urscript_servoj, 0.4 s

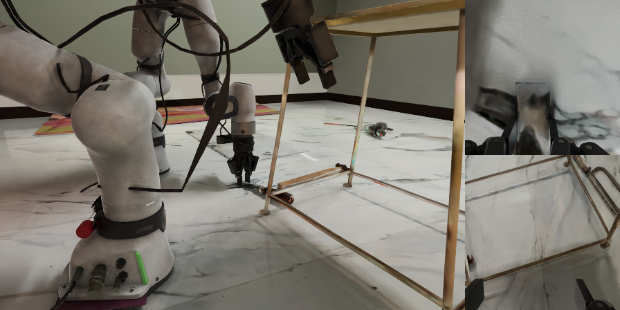R joints -4 -63 -7 -160 -1 125 -9, 352 -358 395, 47 2 -88, 0 -100 -3, 88. L joints -34 11 -1 -156 -30 169 -124, 336 85 16, -1 -11 -99, 89 45 -6, 34. Camera 82 -837 431, 21 93 -31, 97 -22 0
servoj([-0.0677, -1.0937, -0.1274, -2.7983, -0.0212, 2.1879, -0.1553]) # right
rq_move(0) # right
servoj([-0.5947, 0.1969, -0.0223, -2.7185, -0.5230, 2.9486, -2.1624]) # left
rq_move(156) # left

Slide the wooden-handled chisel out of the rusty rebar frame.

servoj([-0.4918, 0.1223, -0.0588, -2.8199, -0.6274, 2.9643, -1.9313]) # left
rq_move(254) # left
